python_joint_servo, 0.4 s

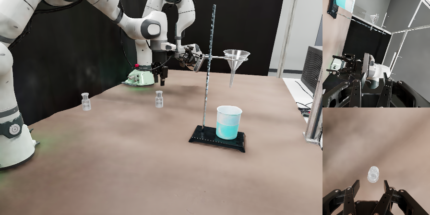R joints 72 38 -6 -85 4 123 12, 279 132 139, 0 0 -100, 77 -64 0, 66. L joints 14 21 2 -148 -78 65 58, 351 339 278, 1 -92 38, 33 36 87, 49. Camera 712 -914 430, -35 87 -36, 93 37 0
right.servo_j([1.264, 0.662, -0.113, -1.482, 0.077, 2.140, 0.217])
right.gripper.move(0.066)
left.servo_j([0.252, 0.359, 0.026, -2.586, -1.368, 1.130, 1.015])
left.gripper.move(0.049)

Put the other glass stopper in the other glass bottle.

finish()
